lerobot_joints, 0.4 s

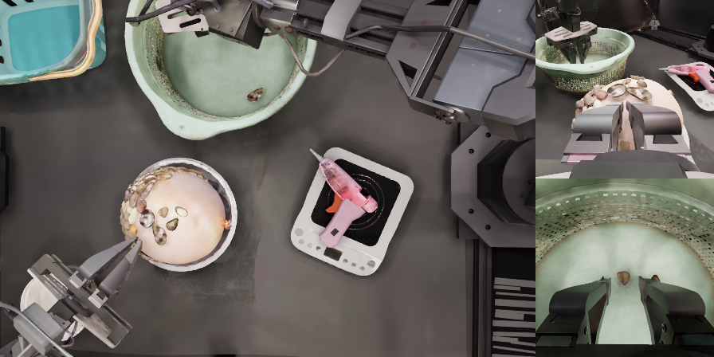R joints -25 37 -15 -13 61 56, 257 -9 31, 22 5 -97, 26 -97 1, 29. L joints -46 14 32 75 80 -134, -85 95 153, 72 -64 -27, -66 -75 0, 2. Camera 22 -132 689, -3 8 -100, 0 -100 -8
{"right_j1.pos": -25.5, "right_j2.pos": 36.6, "right_j3.pos": -14.8, "right_j4.pos": -12.9, "right_j5.pos": 61.2, "right_j6.pos": 56.3, "right_grip.pos": 43, "left_j1.pos": -46.4, "left_j2.pos": 13.8, "left_j3.pos": 32.5, "left_j4.pos": 74.8, "left_j5.pos": 79.8, "left_j6.pos": -133.9, "left_grip.pos": 3}

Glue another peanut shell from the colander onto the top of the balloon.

{"right_j1.pos": -25.6, "right_j2.pos": 37.7, "right_j3.pos": -13.9, "right_j4.pos": -12.9, "right_j5.pos": 60.0, "right_j6.pos": 56.7, "right_grip.pos": 45, "left_j1.pos": -46.4, "left_j2.pos": 13.8, "left_j3.pos": 32.5, "left_j4.pos": 74.8, "left_j5.pos": 79.8, "left_j6.pos": -133.9, "left_grip.pos": 4}
